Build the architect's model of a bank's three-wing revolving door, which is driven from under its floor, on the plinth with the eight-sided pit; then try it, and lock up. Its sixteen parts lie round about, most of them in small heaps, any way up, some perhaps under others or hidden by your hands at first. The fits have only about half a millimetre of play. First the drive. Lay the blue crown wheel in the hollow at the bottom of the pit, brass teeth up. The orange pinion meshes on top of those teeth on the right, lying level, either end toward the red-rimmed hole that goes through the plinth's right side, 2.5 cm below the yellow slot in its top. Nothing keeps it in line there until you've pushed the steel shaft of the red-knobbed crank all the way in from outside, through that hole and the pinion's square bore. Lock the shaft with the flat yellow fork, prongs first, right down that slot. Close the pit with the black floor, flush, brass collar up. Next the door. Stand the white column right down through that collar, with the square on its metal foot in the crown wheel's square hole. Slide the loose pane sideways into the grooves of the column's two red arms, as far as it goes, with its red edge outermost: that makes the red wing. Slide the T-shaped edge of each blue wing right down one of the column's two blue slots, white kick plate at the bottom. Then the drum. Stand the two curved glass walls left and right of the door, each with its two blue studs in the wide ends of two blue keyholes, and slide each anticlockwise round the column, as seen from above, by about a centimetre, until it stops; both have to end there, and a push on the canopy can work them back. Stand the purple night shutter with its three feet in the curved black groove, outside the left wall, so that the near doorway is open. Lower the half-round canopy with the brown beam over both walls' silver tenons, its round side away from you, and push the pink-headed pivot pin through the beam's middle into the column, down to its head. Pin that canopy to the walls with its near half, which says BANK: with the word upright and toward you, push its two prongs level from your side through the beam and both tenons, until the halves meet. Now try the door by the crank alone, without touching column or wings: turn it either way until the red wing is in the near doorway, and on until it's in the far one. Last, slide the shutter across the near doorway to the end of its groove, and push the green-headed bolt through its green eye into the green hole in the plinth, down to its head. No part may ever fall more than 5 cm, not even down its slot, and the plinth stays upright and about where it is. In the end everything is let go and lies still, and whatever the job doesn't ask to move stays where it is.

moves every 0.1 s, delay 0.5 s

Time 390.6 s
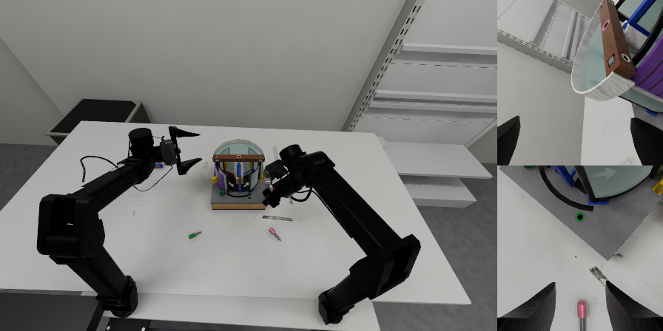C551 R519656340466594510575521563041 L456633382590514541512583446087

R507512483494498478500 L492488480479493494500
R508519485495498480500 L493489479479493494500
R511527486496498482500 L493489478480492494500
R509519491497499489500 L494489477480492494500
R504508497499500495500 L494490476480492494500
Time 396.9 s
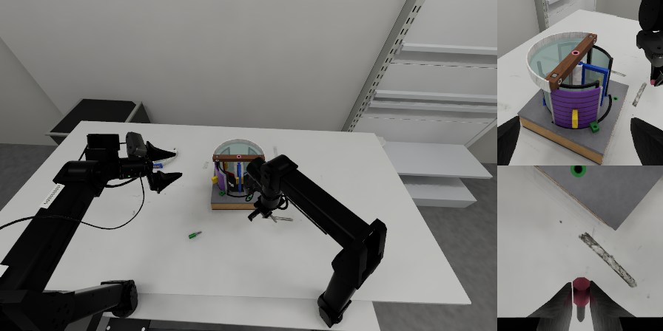C551 R517659337500599513578492562014 L447621350581537545548500413087

R483461525518502515490
R483461526518502515490
R482462527518502515490
R482462528519502515490
R481464530519502516490
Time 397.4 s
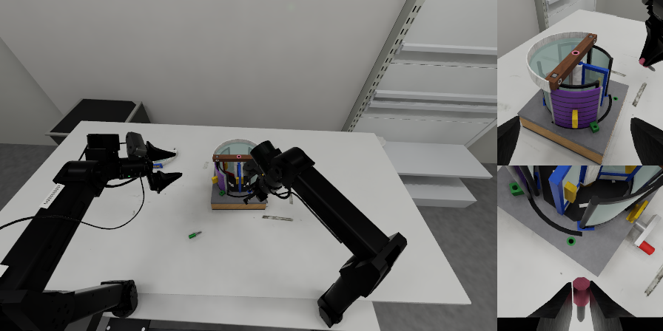C551 R510642347481590539581492559014 L447621350581537545548500413087

R480467532519502516490
R480474532518501515490
R480477532518501515490
R486483522512501511490
R488485520512501510490
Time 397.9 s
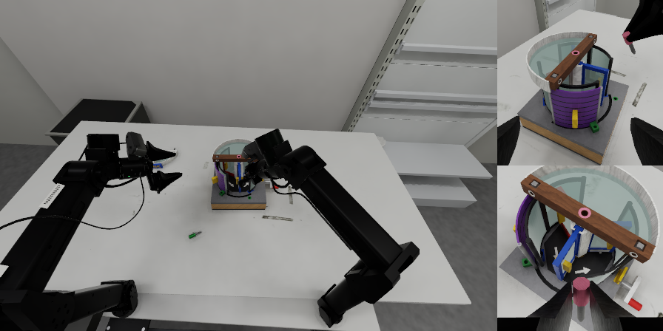C551 R503626359465570562583493555014 L447621350581537545548500413087

R488487519513501511490
R490487517512501510490
R492492514511501509490
R494499512510501508490
R495502510508501508490
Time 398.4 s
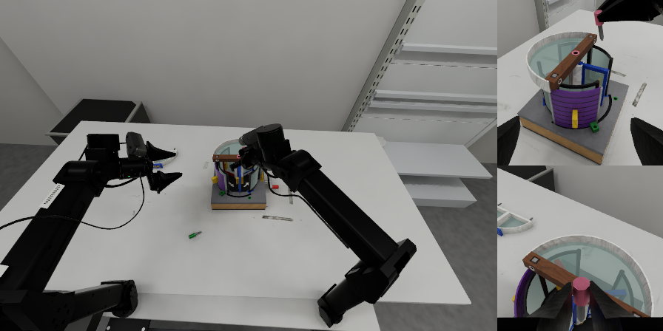C551 R496619370456548575585496553014 L447621350581537545548500413087

R497496508507500507490
R498496505505500505490
R499499502503500503490
R499502501
R500502501
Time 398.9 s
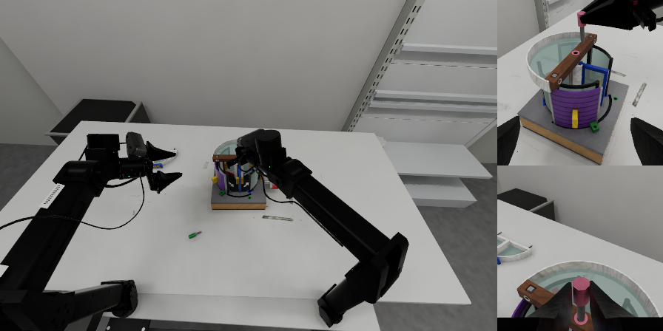C551 R493620376452533581586498552014 L447621350581537545548500413087

R500501501
hold
R500495501502500502490
R500494501
R500495500
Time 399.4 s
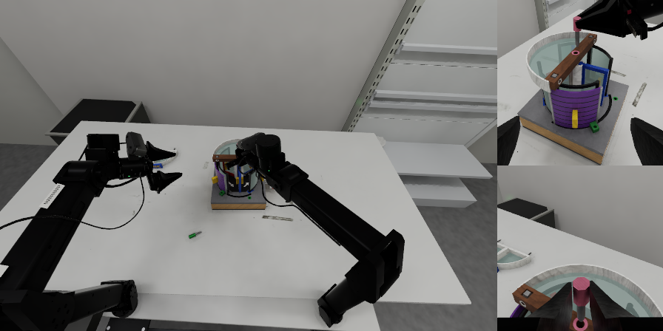C551 R492622377451530582586498552014 L447621350581537545548500413087

R500495500
R500495501
R500496501
R500498500
hold
hold
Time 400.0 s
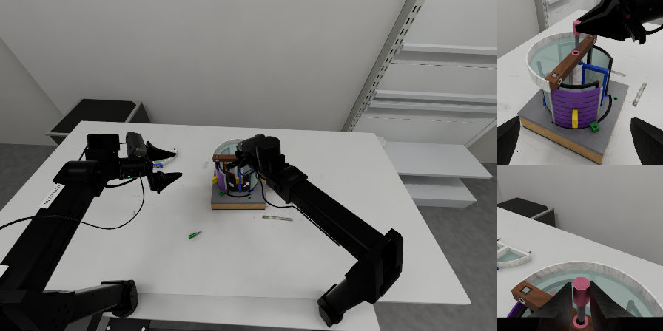C551 R492623377451529582586498552013 L447621350581537545548500413087

hold
hold
R499502500
R499504501
R499505501
